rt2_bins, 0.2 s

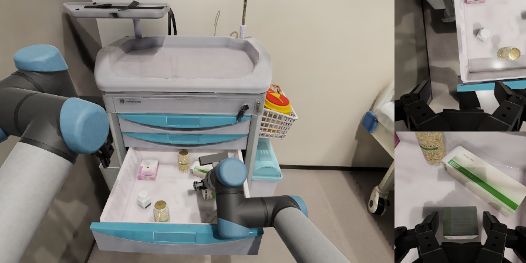R 522 -34 610, 59 18 -79, 29 -96 0, 60. L 367 282 844, 14 -1 -99, -9 -100 0, 85. Camera -104 -12 1270, 83 3 -56, 3 -100 0

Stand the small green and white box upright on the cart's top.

0 128 129 127 128 128 128 75 128 128 128 128 128 128 0
